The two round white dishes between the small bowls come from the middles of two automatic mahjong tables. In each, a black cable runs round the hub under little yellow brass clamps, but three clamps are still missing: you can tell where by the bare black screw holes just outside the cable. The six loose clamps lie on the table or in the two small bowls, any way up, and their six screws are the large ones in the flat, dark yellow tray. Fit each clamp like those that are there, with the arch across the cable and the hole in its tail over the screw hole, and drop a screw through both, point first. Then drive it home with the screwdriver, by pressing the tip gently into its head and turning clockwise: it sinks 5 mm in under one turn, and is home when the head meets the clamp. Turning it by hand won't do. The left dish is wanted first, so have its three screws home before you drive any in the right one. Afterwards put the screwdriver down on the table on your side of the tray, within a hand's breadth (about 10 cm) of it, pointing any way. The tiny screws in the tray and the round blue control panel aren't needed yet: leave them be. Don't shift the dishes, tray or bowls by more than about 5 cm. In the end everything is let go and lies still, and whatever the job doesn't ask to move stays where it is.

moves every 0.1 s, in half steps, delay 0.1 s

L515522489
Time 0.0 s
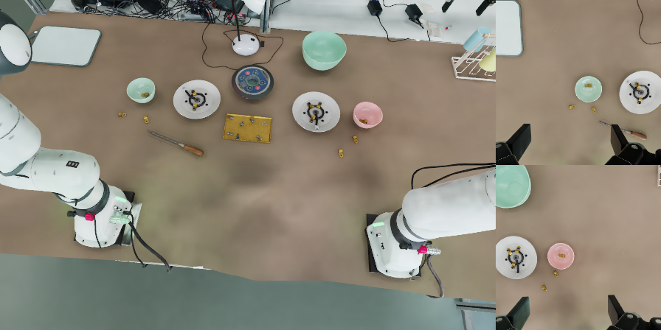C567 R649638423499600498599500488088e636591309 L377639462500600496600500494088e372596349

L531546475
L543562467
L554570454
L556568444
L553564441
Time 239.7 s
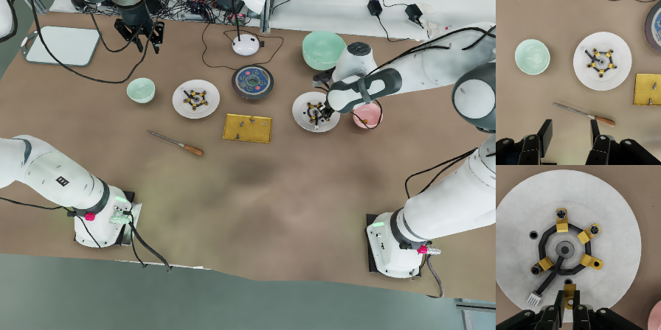C567 R584746410500600500587500550014e621600332 L424669420500600500600500493046e366590315

R480496518497490501490
R481494516497492501490
R486490514499492502490
R489486511500492500490
R490482509500492500490
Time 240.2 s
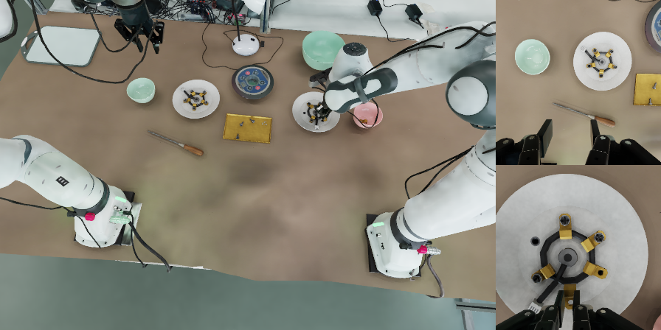C567 R583748412500600500586500551014e620602335 L424669420500600500600500493046e366590315

R490480509500492500490
R490480509499494502490
R493482506
R497486501
R501492496
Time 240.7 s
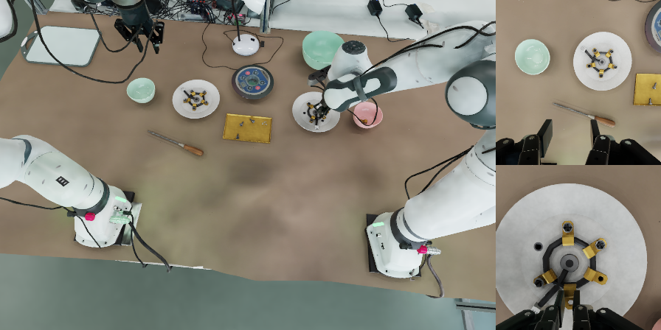C567 R581747414500600501584499554014e620602335 L424669420500600500600500493046e366590315

R502494494
R503496493
R502496494
R501496496
R500496496
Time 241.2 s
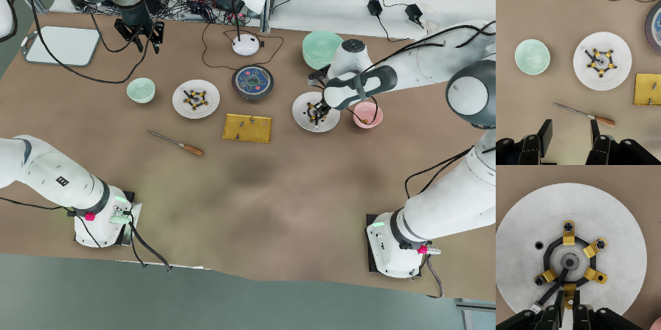C567 R582747414500600500584500554014e620602335 L424669420500600500600500493046e366590315

R500496496
R500496496
R501496496
R501496496
R501498496
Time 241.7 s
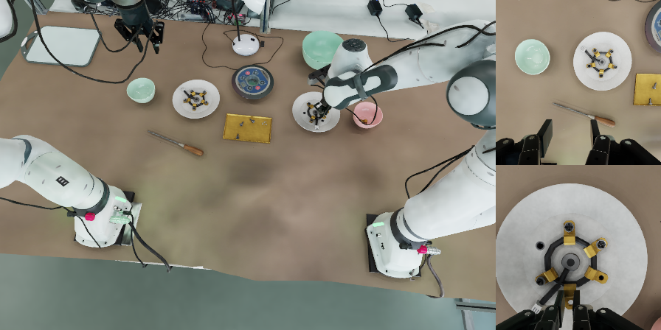C567 R581746413500600500584500554014e621602335 L424669420500600500600500493046e366590315

R501500496
R501502496
R501502496
R501502496
hold
hold
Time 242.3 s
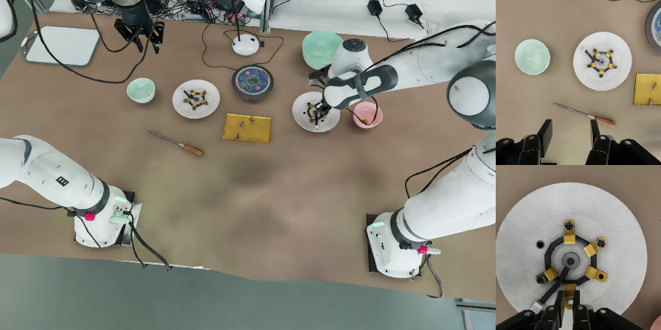C567 R582746413500600499584500554014e621602334 L424669420500600500600500493046e366590315

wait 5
R500506500
R500512500
R500512500
R501516503
R500522506500498500490
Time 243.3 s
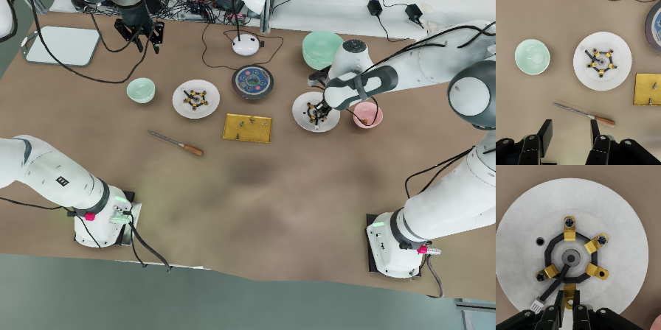C567 R582746412500600499584500554014e621602334 L424669420500600500600500493046e366590315

R499520508
R498518510
R498518510
R498518510
R498518510
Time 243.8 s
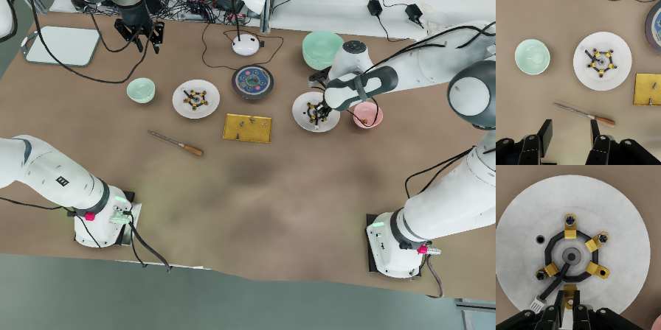C567 R582747412500600499584501554014e621602334 L424669420500600500600500493046e366590315

R498514510
R498510510
R498502510
R496498509
R497496507
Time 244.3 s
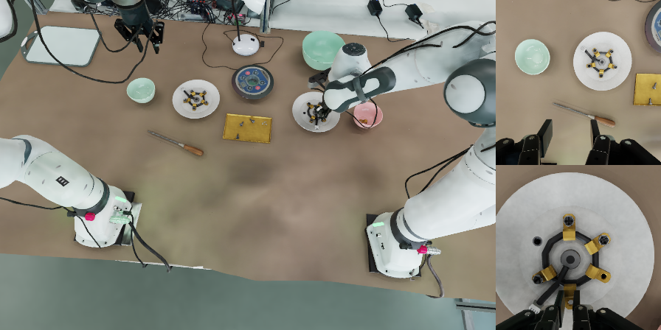C567 R582750412500600499584501554014e620603336 L424669420500600500600500493046e366590315

R499496504
hold
R503500497
R503500497
R503500497
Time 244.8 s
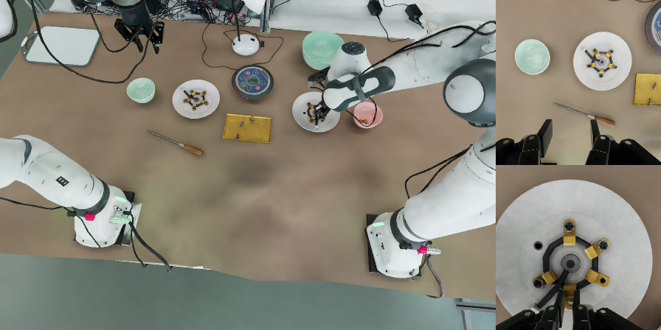C567 R581749413500600499584501555014e620603336 L424669420500600500600500493046e366590315

R503500497
R501500496
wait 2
R501502498
R500504500
R500506500
R500508500
R500510500
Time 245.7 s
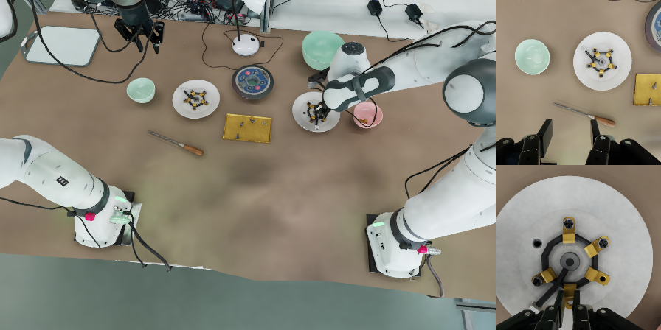C567 R582750413500600499583501555014e620603336 L424669420500600500600500493046e366590315

R499512502
R499512504
R497512503
R497512503
R497512503
R497512503
R497512503
R497512503
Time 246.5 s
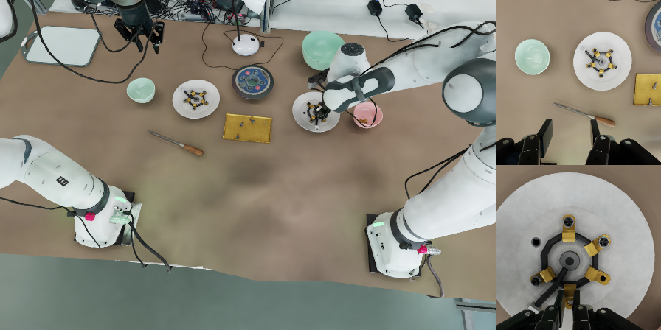C567 R582750412501600498583500555014e620603337 L424669420500600500600500493046e366590315

R497512503
R500508500
hold
R502496501
R502496501
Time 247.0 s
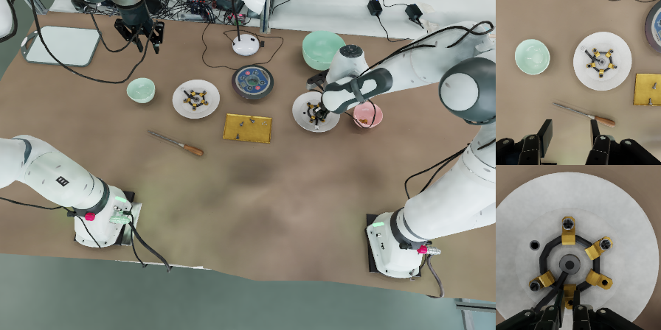C567 R582752413500600499584501555014e620604338 L424669420500600500600500493046e366590315

R502496501
R502496501
R502496501
R502496501
R502496501
R502496501
R502496501
R502496501501500498514
R501496498500500500512
R501496498500500500512
R499496497
R499488497
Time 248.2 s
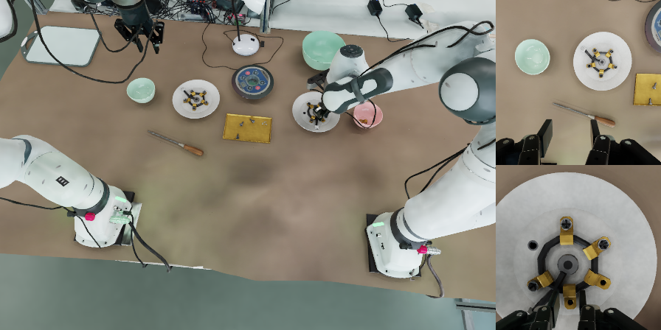C567 R582752413500600499584500554026e620604338 L424669420500600500600500493046e366590315

R499480497
R499464497
R499446497
R498452495
R499462491
R499476487
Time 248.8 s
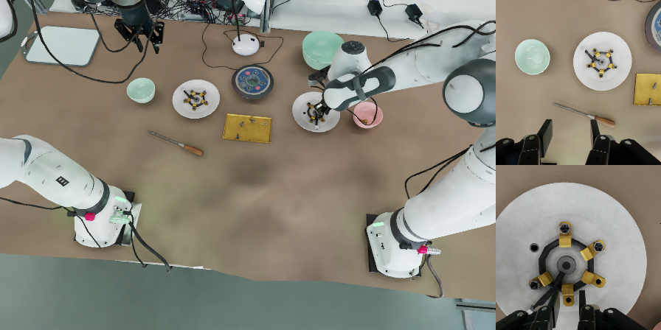C567 R582748415501600501584499554026e620603336 L424669420500600500600500493046e366590315

R498486484
R498492484
R496492483
R497490486
R497490490
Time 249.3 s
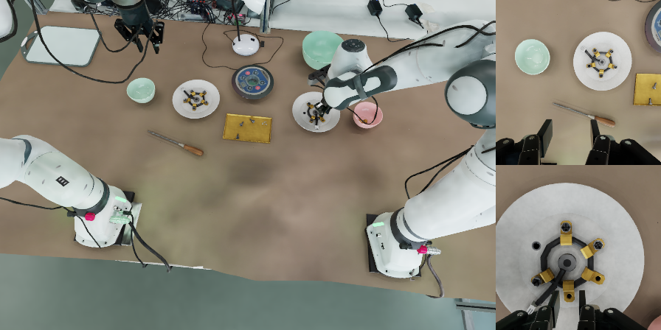C567 R582747414501600500584499555026e620602335 L424669420500600500600500493046e366590315

R500492494
R501496496
R503500497
R503502497
R501504496
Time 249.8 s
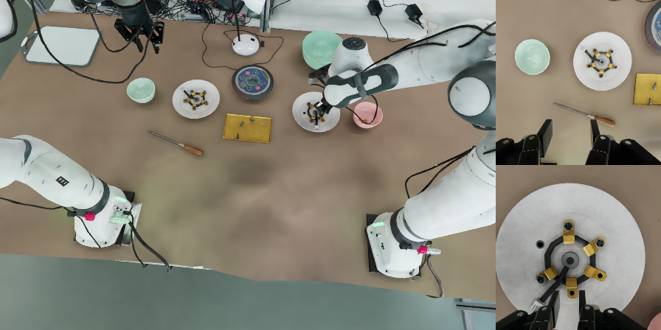C567 R582745413500600499584500554026e621601334 L424669420500600500600500493046e366590315

hold
hold
hold
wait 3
R522476504501486503500
R545454504500472504500
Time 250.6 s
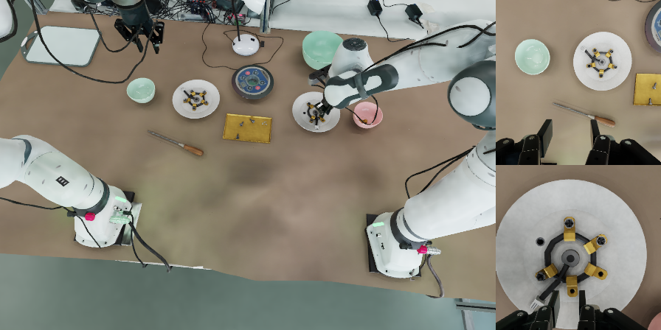C567 R582745413500600498583501555026e621601333 L424669420500600500600500493046e366590315

R573450504500464506500
R594452500499464504500
R589464496497468503500
R586480492497470503500
R583494491497470503500
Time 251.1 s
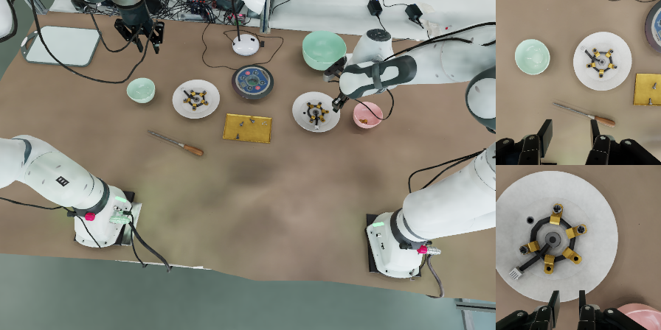C567 R596738415496600499569503572026e626598328 L424669420500600500600500493046e366590315

R576502493497472503500
R581510495497472503500
R584516498499472504500
R579518500499474504500
R578530502499474504500
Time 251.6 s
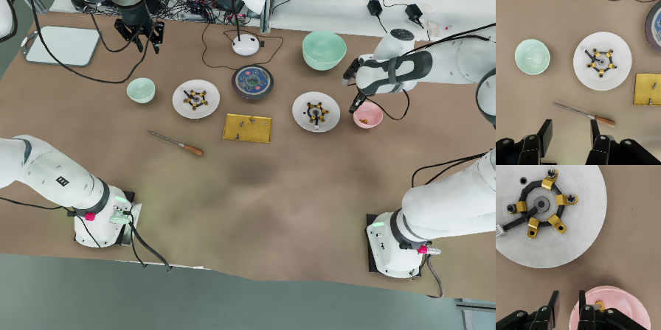C567 R611739414494600497554506584026e631597326 L424669420500600500600500493046e366590315

R573540504500474504500
R565546508500474504500
R545544511500482504500
R532550512500484504500
R522552515500486504500
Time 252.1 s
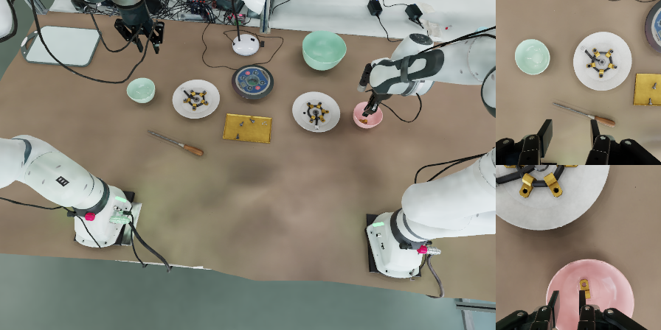C567 R624743412492600495540507591026e634597328 L424669420500600500600500493046e366590315

R518552515501486503500
R516550515499490502500
R513544516499492502500
R513540516499492502500
R514536518501492503500
